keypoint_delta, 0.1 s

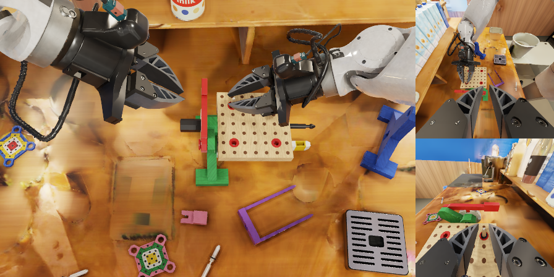R 59 624 368, -89 45 0, -1 -2 100, 21. L -44 434 265, 69 72 1, 3 -1 -100, 22. Camera 784, 0 91 42, 100 0 0

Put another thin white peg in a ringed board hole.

R511492500500499495499499504 L500500500500500504500500495
